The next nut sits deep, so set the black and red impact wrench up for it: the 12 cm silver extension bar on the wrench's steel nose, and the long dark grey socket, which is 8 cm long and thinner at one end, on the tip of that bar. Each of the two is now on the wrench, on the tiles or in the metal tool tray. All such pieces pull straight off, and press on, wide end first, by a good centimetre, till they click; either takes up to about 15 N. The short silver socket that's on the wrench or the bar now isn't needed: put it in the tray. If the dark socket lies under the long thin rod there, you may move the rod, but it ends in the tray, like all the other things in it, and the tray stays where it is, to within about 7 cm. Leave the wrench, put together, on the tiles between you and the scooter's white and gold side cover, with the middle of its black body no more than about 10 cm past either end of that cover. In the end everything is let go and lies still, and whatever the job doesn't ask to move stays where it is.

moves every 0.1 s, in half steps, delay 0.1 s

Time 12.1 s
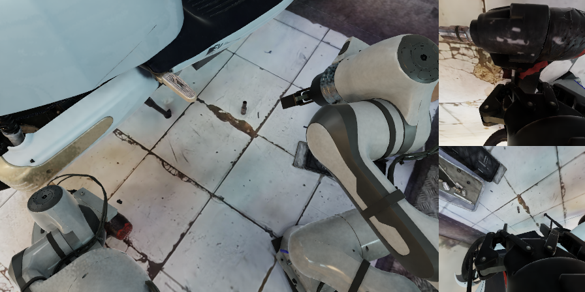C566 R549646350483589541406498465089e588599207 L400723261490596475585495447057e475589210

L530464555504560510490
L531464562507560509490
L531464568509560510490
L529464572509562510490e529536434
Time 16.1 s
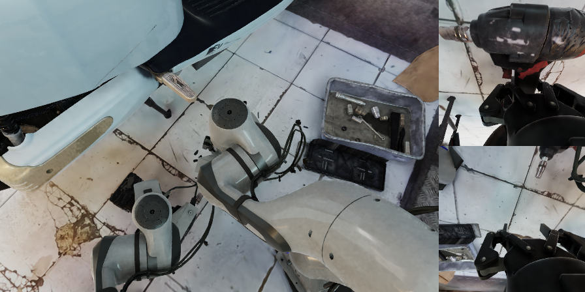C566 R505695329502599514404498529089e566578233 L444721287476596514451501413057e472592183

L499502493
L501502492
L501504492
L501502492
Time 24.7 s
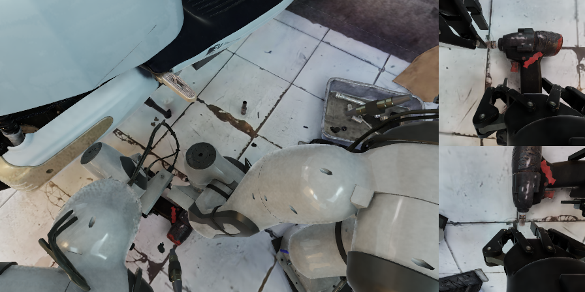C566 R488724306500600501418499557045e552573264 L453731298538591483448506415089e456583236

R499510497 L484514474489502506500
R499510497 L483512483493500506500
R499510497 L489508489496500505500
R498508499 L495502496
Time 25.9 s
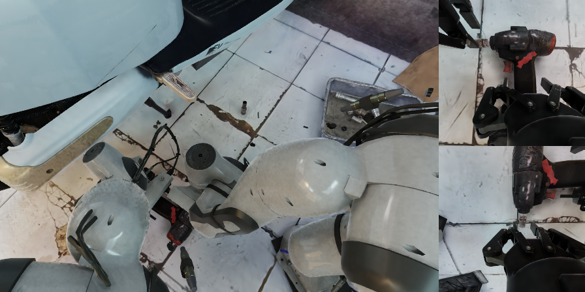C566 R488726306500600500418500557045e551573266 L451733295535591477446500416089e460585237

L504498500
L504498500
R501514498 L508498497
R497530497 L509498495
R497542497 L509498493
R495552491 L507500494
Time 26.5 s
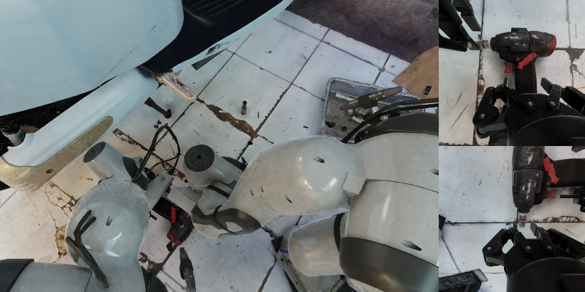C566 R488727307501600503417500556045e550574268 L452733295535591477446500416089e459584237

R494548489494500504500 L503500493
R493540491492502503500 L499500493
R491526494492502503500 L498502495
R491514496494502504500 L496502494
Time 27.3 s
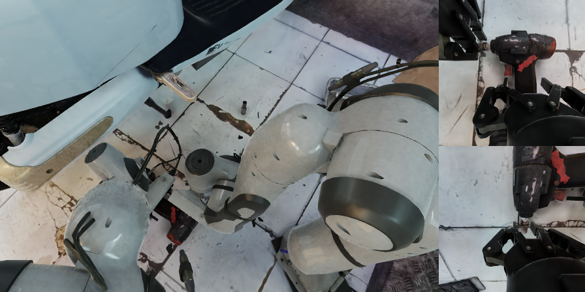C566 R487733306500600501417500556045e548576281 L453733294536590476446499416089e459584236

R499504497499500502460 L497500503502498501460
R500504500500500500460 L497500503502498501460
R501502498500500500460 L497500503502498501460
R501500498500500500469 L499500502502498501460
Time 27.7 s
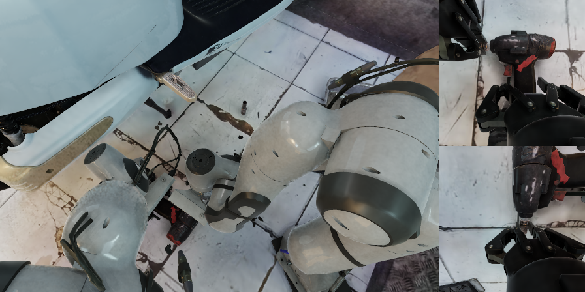C566 R487734306500600500417500556027e548576282 L453733294536591477446500416070e459584236

R501500496501500498478 L499500502500500500460
R501500496501500498478 L500500500500500500460
R501500496501500498478 L500500500500500500460
L500500500500500500460
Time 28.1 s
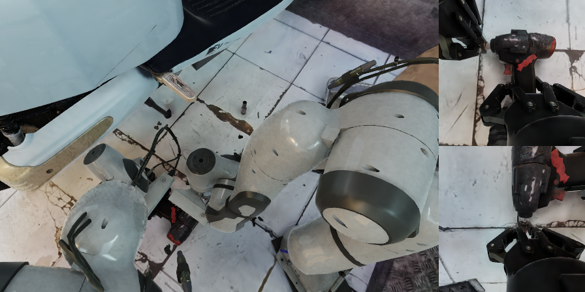C566 R487734306500600500417499556022e548576282 L453733294536591478447500415057e458583236

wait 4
R507500505 L501500498
R512500513 L499500497
R519500523501500496490 L496500494500502500490
R525500534504500495490 L494500489500504500490
R533500546507500494490 L489500485500506500490
R542498556509500493490 L487500480500508500490
R548498562507502492490 L487500480499508497490
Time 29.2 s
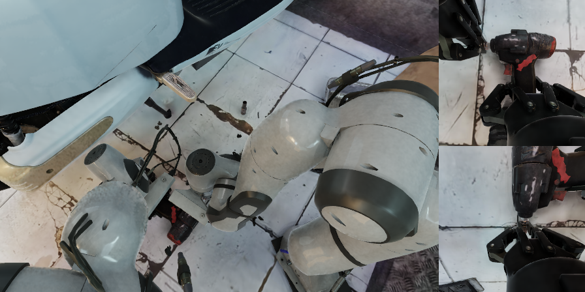C566 R487734307500600502417499555022e548576283 L453733294535591478447500415057e459583235

R553498567505504493490 L489500480499510497490
R557498568505504493490 L487500480500510496490
R559498567502504494490 L489502478498510495490
R563496568500502496490 L491502479498510495490
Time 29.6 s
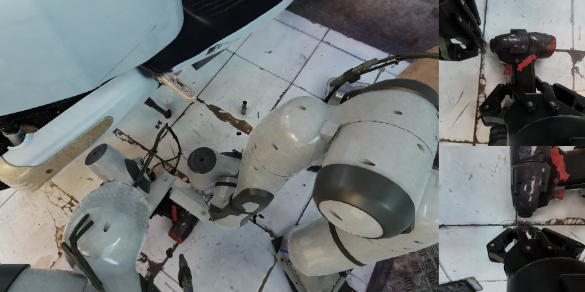C566 R487734309499600503417498555022e548577284 L453733295534592480449500414057e459583235

R565498569497502497490 L493502480495510496490
R569498571495504496490 L492502482495510496490
R567498564495506496490 L491502479495510496490
R563496558498506495490 L489502478495510496490
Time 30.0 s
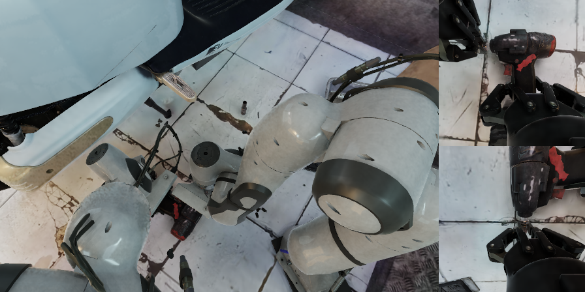C566 R488734312498600501416498554022e549577285 L454733297535592482451501413057e459583235

R500500500500500500490 L500500500500500500490
R500500500 L500500500
L495500491
L495500491
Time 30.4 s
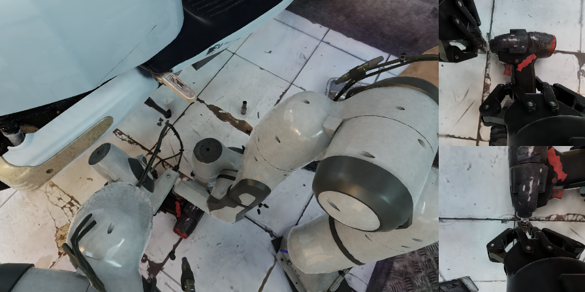C566 R489734313497600500415498553022e549577285 L456733298535592483452502412057e459584235

L495500491
R503500503 L494500493
R503500503 L494500493
R511500511 L489500485499504497490
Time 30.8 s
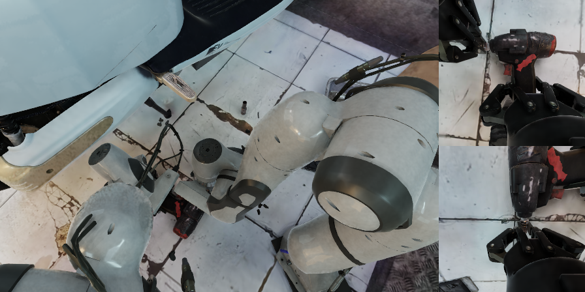C566 R489734313497600500415498553022e549577285 L455733298535592483452502412057e459584235

R517498516501504498490 L482500475495508496490
R527498524501506496490 L477502467493514495490
R537498532502506494490 L470502458490518494490
R546498540503508493490 L463502446489522491490
R556496548504508491490 L456502437487526490490
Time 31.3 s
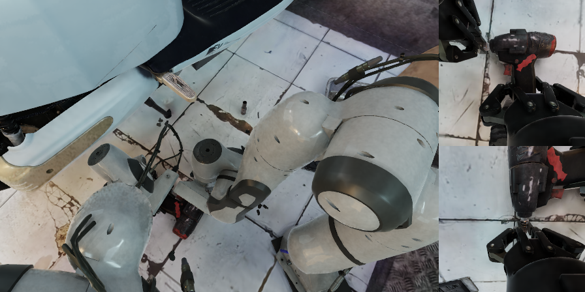C566 R489734313497600500416498554022e549577285 L455733297535592483452501412057e459583235

R565496558506508490490 L454504432485528490490
R574496568506508490490 L452504427485528490490
R566496561506504491490 L462504435486520492490
R543494537502500494490 L476504454490512494490
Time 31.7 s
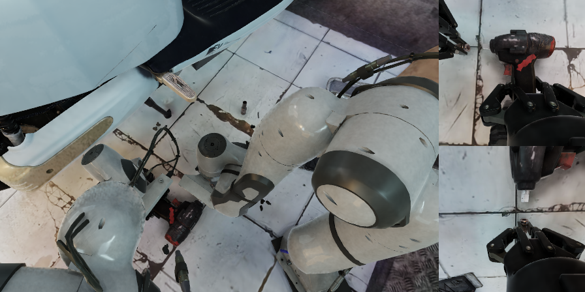C566 R494735319499600502419499558022e550577286 L450733292535591477445500417057e458583236

R524492516500494496490 L494504476494504498490
R517492507499494497490 L504504491496500500490
R512492503498494499490 L507504499497498501490
R511492500 L512504503499496502490
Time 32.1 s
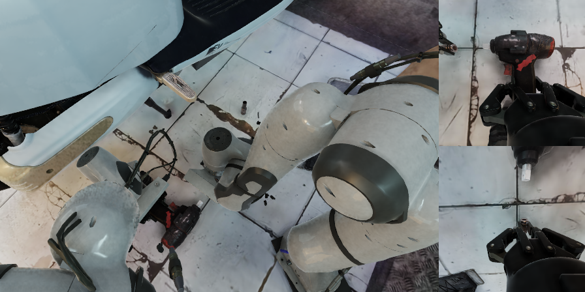C566 R497735322500600501419499559022e551577287 L449733290536590475443500418057e456583236

R510492497 L514504508499494502490
R508492497498496499490 L518504514501492503490
R508492497 L520504519501492503490
R509492499 L522504520501492503490e522510500
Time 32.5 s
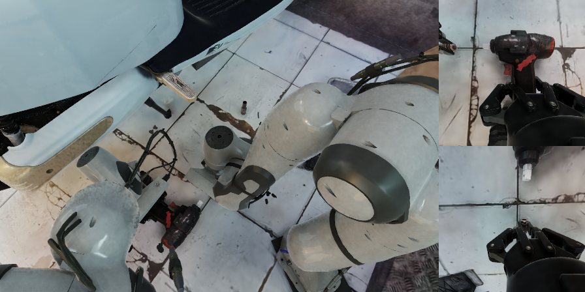C566 R498735322499600500418499558022e551577287 L449733290536590476444500417057e457583236

R506494500 L522504520501492503490
R504496501 L520504519501492503490
L520504519501494503490
L519504518
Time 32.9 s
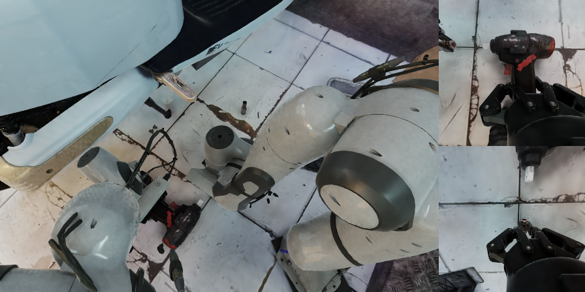C566 R499734322500600501418500557022e552576285 L449733290536590476445500416057e457583235

L519504518
L519504518
L517504517
L515504517
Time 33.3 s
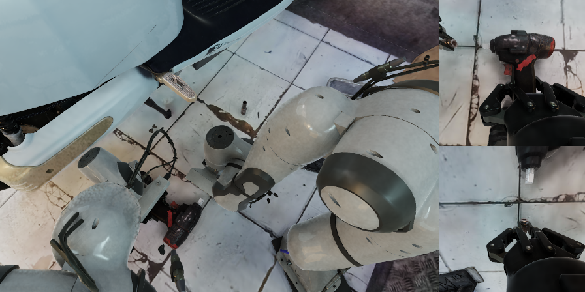C566 R499734322500600501418500557022e552576284 L450733291536590477447500415057e457583235

L511504515
R500500500 L500500500500500500490
hold
L493500491
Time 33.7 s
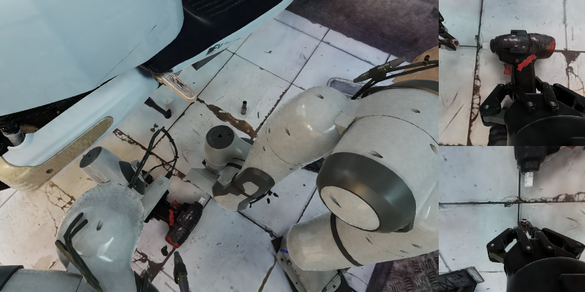C566 R499734322500600501418500557022e552576284 L451733292536590477448500415057e458583235

L488500482
L488500482
R500476500 L488500482
R500452500 L488500482
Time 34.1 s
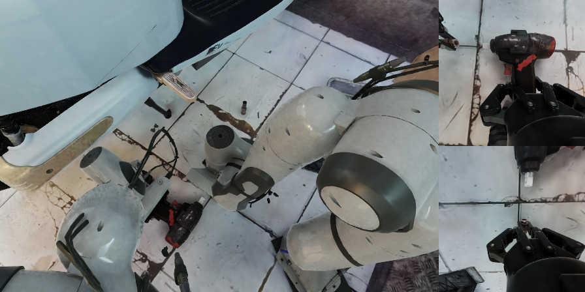C566 R499734322500600500418500558022e552576283 L451733292536591478448500415057e458583235

R505408509 L488500482
R512372518507500499490 L488500482
R538366545510510497490 L488500482
R559372567512518498490 L489500485
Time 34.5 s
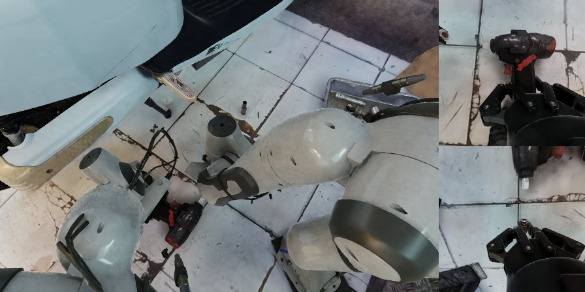C566 R499724322499600496419502559022e553574270 L451733291536591478448500414057e458583234

R577412576509524499490 L492500488
R582448576506526500490 L492500493
R582478570502526501490 L493500495
R560496548500518500490 L494500498
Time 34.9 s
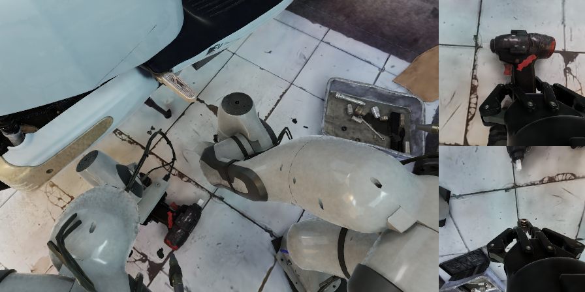C566 R509711333500600501427499568022e556573253 L450733290537590478449500414057e457582234

R561500546498518499490
R566502546498520499490
R577502555498522499490
R565502543499516497490
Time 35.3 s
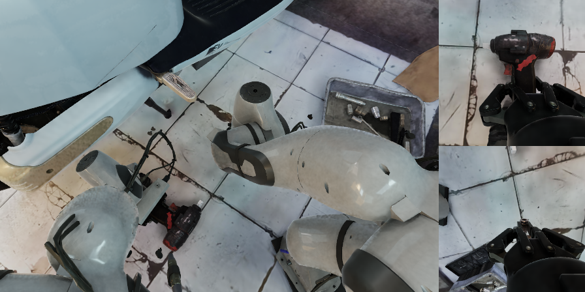C566 R518710340499600500434499576022e556573254 L450733289536590477448500415057e456582234

R567504542499516497490
R572504542499518497490
R584504549499522497490
R566504540499516497490
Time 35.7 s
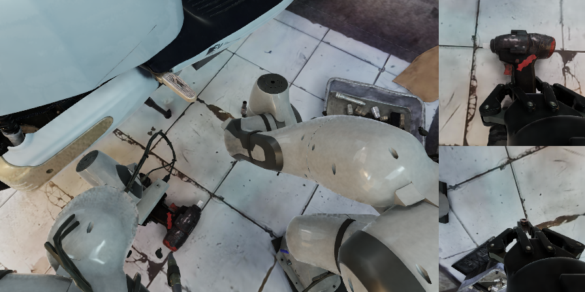C566 R528710345499600500442499582022e557573257 L449733289536590477447500415057e456582234

R570504541499518497490
R572504542500518500490
R583502551500522500490
R566502544501518498490
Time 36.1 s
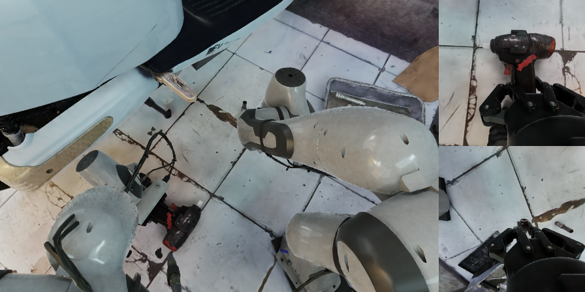C566 R538710349498600500451499587022e557572259 L449733289536590477447500415057e456582234

R567502547501518498490
R571504548501518498490
R584504553501522498490
R568506545501518498490
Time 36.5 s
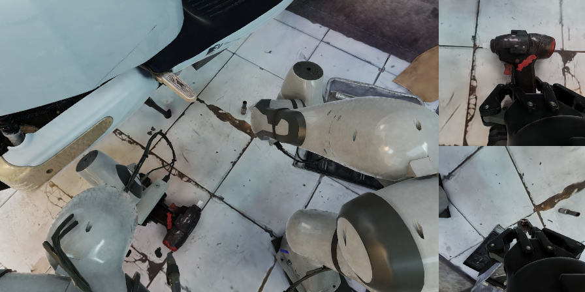C566 R548710354498600500459499591022e558572262 L449733289537590477447500415057e456582234

R569506547500520500490
R573506549500520500490
R585506556501524498490
R569506547499518497490
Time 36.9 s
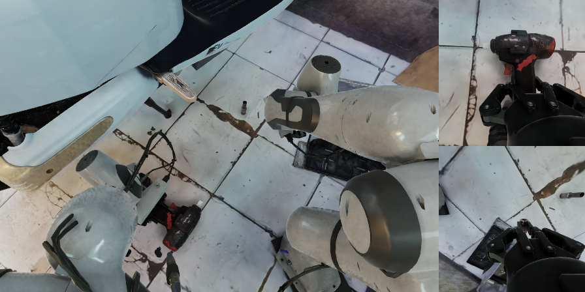C566 R559710359497600500468499595022e560572266 L449733289537590477447500415057e456582234

R572508546499520497490
R576510548499522497490
R587508552499526497490
R571508544499522497490
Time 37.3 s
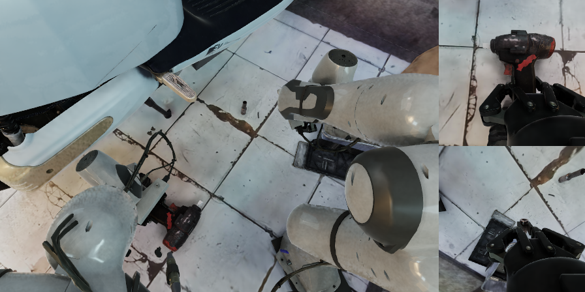C566 R569709364497600501477499597022e563572271 L449733289537590477447500415057e456582234

R575510545499522497490
R578510547497524497490
R589508551497526497490
R573510542497520497490
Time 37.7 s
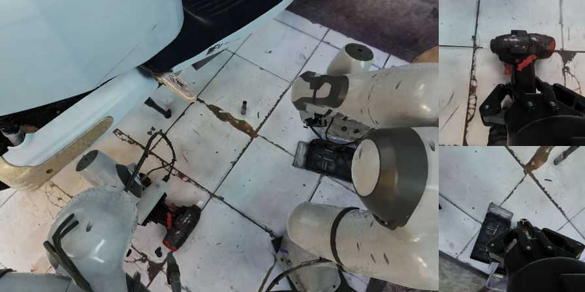C566 R579709369496600501488498599022e566573276 L449733289537590477447500415057e456582234

R578510542496522499490
R582512544496524499490
R593510546496526499490
R576510537495520496490
